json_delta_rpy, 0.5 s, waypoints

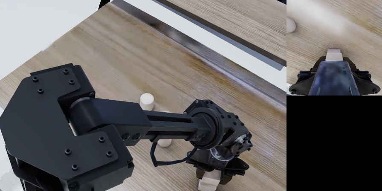R 261 -113 49, 0 -1 -100, 42 -91 1, 29. Camera 15 -153 602, 45 36 -82, 63 -78 0

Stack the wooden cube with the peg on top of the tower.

{"arm": {"position": {"x": 3.9, "y": 3.1, "z": 40.0}, "rotation": {"roll": 0.3, "pitch": 0.4, "yaw": -0.5}, "grip": 1.00}}
